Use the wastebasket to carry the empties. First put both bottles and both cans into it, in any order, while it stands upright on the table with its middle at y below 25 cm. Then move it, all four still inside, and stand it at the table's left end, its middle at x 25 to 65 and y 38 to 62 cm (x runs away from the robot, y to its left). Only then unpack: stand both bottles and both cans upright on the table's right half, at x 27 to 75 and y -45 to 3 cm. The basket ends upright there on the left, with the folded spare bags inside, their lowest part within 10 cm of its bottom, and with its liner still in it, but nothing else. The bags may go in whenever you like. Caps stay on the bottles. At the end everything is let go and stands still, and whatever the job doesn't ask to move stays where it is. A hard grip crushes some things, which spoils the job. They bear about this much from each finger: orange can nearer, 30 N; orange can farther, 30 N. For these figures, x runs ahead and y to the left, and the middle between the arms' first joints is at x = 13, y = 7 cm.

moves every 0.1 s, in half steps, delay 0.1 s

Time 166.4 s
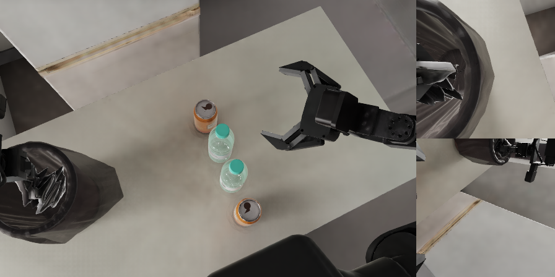C574 R524646309421547540527467591100e645632269 L403698287500600501599500511011e422592229

L500534496
L500534496
L499522497
L501520498
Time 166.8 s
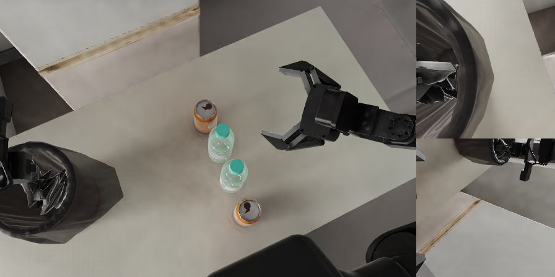C574 R524646309421547540527467591100e645632269 L403703286500600500599500511011e421594231

L500524500
L501532498
L502534496
L502534496
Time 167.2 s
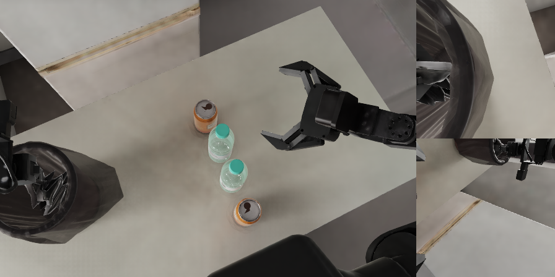C574 R524646309421547540527467591100e645632269 L403709287500600500599500511011e419597232

L501530498
L501528498
L500520500
L500518500
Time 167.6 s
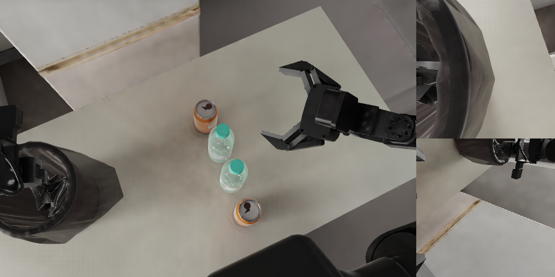C574 R524646309421547540527467591100e645632269 L404714286501600500599499511011e419600233

L499518502
L498520499
L498518499
L500516500
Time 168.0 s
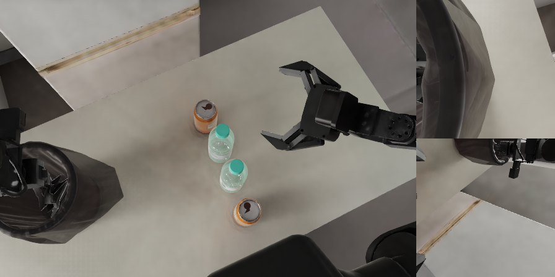C574 R524646309421547540527467591100e645632269 L404717286501600500599499511011e418601234

L499514502
L499514502
L499512502
L498510499
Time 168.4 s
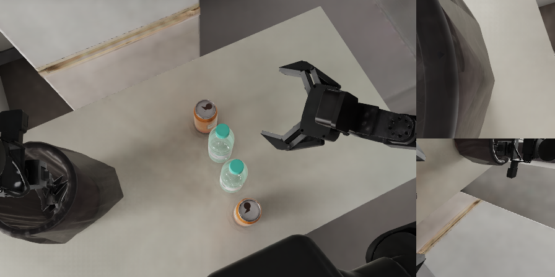C574 R524646309421547540527467591100e645632269 L404720286501600500599499511011e417603235

L497510501
L499510502
L500510500
L500510500
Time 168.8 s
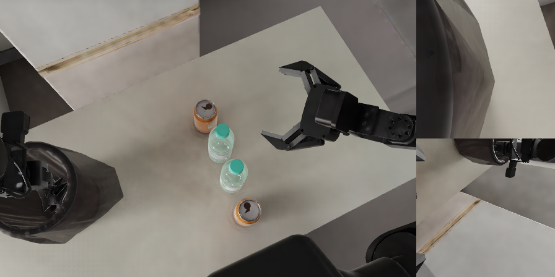C574 R524646309421547540527467591100e645632269 L403722286501600500599499511011e417604236

L500512500
L500512500
L499510502
L497510501
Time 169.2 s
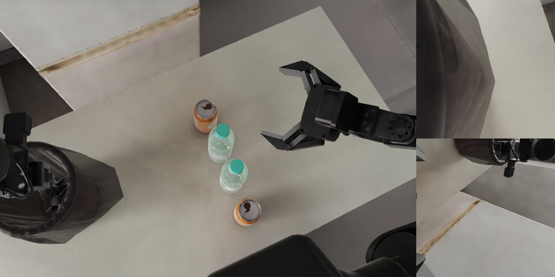C574 R524646309421547540527467591100e645632269 L404724286501600500599499511011e417605236

L497508501
L498506499
L499502502
hold
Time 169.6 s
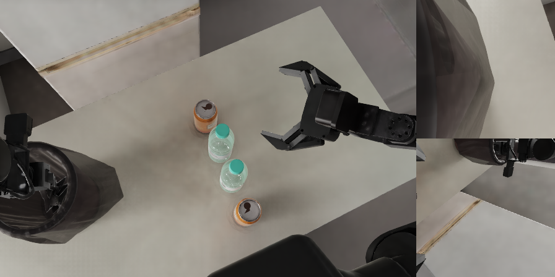C574 R524646309421547540527467591100e645632269 L404725286501600500599499511011e417606237

hold
L500500500499500502540
L500500500500500500540
L502500501500500500539
L500500500500500500520
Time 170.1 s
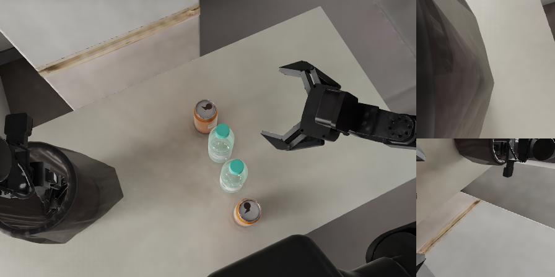C574 R524646309421547540527467591100e645632269 L403725286500600500599500511044e417606237

L500500500500500500508
hold
hold
hold
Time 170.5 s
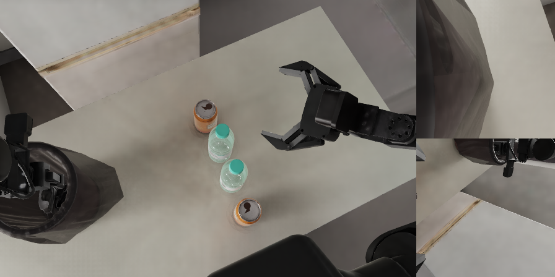C574 R524646309421547540527467591100e645632269 L403725286500600500599500511057e417606237

hold
L500476500
L500450500
L498428504
L497424501
L497422501
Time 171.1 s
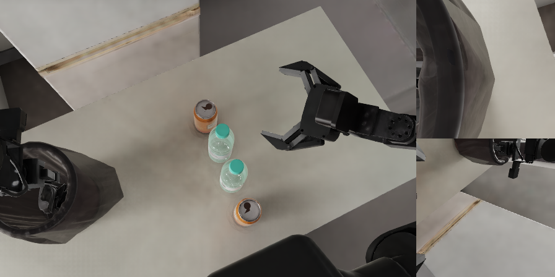C574 R524646309421547540527467591100e645632269 L404713286501600500599499511057e419600233

L497422501
L497412503
L495402502
L494394504
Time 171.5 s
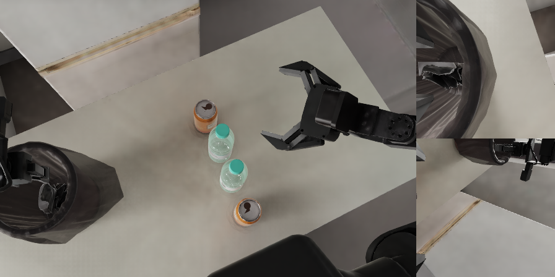C574 R524646309421547540527467591100e645632269 L404697286501600499599499511057e422592229

L496392505
L498392505503500503540
L496392505501500503540
L496434505502500501538
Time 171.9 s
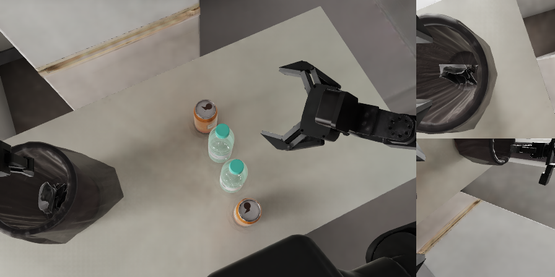C574 R524646309421547540527467591100e645632269 L404679285501600499599499511078e426585226

L497476507504500502519
L500498500500500500508
hold
hold
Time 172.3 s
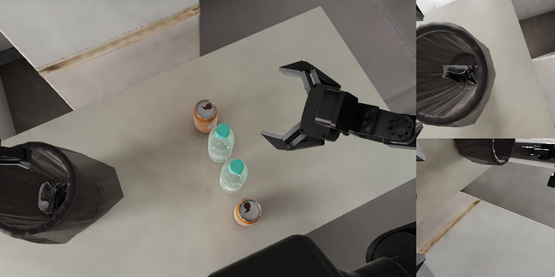C574 R524646309421547540527467591100e645632269 L404673286501600500599499511106e428583225

hold
hold
hold
hold
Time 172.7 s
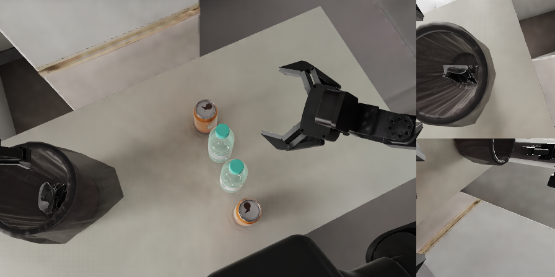C574 R524646309421547540527467591100e645632269 L404673286501600500599499511106e428583225

hold
hold
hold
hold
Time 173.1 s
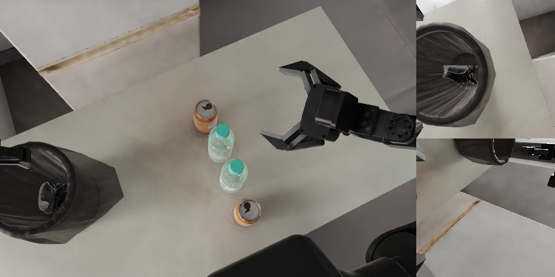C574 R524646309421547540527467591100e645632269 L403673286501600500599499511106e428583225

hold
hold
hold
hold
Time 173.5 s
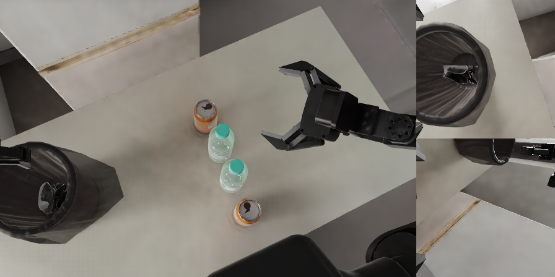C574 R524646309421547540527467591100e645632269 L403673286501600500599499511106e428583225

done
